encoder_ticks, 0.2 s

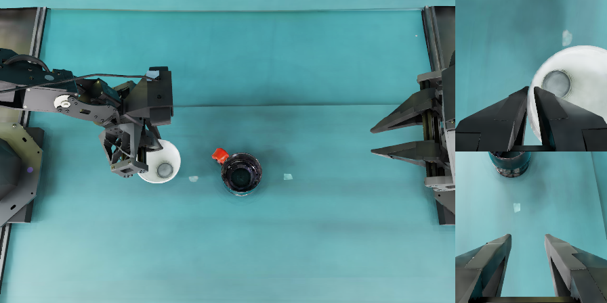R joints -6 -48 59 2 33 -2, 17 -209 193, 5 72 -70, 100 -8 -1, 26. L joints 14 -8 46 -21 29 20, 43 135 83, -8 -42 -90, -98 -13 15, 2. Camera -135 1 680, 27 2 -96, 1 -100 -2
1985,1503,2725,2069,2420,2029,26,2206,1955,2573,1811,2374,2272,2

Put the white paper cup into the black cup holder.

1985,1503,2725,2069,2420,2029,27,2206,1934,2554,1828,2395,2255,1
